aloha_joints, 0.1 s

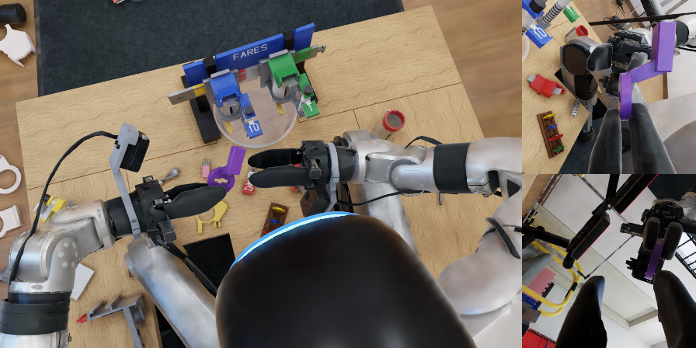R joints -52 -61 77 -8 -76 19 -40, 242 -13 404, 32 95 3, -67 20 72, 34. L joints -53 73 -30 -2 -86 56 -52, 229 57 424, -6 -96 -28, -63 -18 75, 7. Camera 118 34 942, 21 -9 -97, -38 -92 0
[-0.918, 1.267, -0.531, -0.038, -1.497, 0.983, -0.913, 0.08, -0.902, -1.066, 1.337, -0.141, -1.326, 0.333, -0.700, 0.40]

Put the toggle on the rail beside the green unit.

[-0.918, 1.267, -0.531, -0.038, -1.497, 0.983, -0.913, 0.00, -1.008, -1.056, 1.315, 0.015, -1.230, 0.138, -0.964, 0.39]
